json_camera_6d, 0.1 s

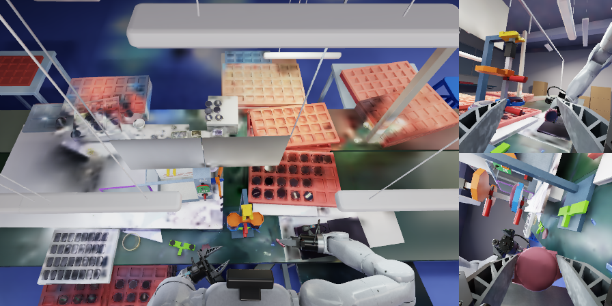R 230 393 1120, -98 1 17, 17 22 96, 45. L -21 414 1027, 82 -57 -1, 48 70 -53, 60. Camera 1284, 1 -49 -87
{"right": {"position": [0.230, 0.393, 1.120], "rotation": [0.024, -0.976, 0.217, 0.174, 0.217, 0.960], "gripper": 0.045}, "left": {"position": [-0.021, 0.414, 1.027], "rotation": [-0.311, -0.426, -0.850, 0.481, 0.700, -0.527], "gripper": 0.060}}

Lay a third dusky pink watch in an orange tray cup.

{"right": {"position": [0.169, 0.393, 1.096], "rotation": [0.125, -0.856, 0.502, 0.000, 0.506, 0.862], "gripper": 0.001}, "left": {"position": [-0.021, 0.414, 1.028], "rotation": [-0.309, -0.428, -0.849, 0.486, 0.696, -0.528], "gripper": 0.061}}
